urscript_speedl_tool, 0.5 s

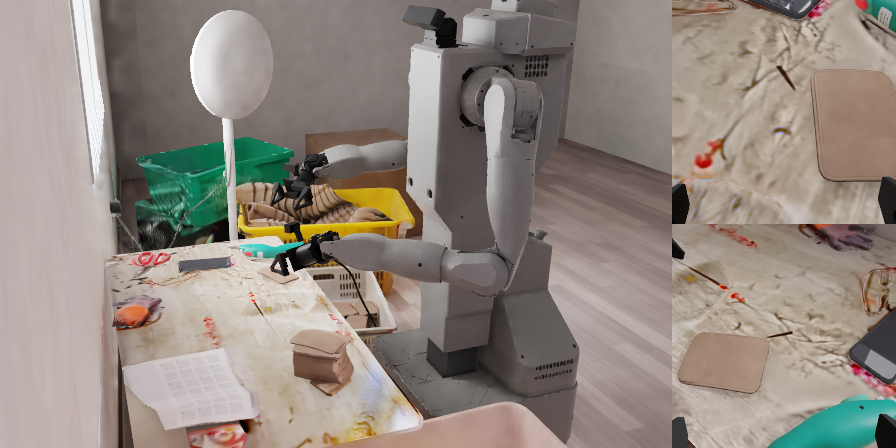R -169 738 2207, -46 42 -78, -86 -1 50, 89. L -152 822 1910, -66 50 56, 66 4 75, 89. Camera 919, 0 34 94, 100 0 0

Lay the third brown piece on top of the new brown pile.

speedl(in_tool([0.000, 0.000, 0.000, 0.00, 0.00, 0.00]), a=5) # right
rq_move(3) # right
speedl(in_tool([-0.037, -0.075, -0.118, 0.04, 0.00, -0.03]), a=5) # left
rq_move(0) # left
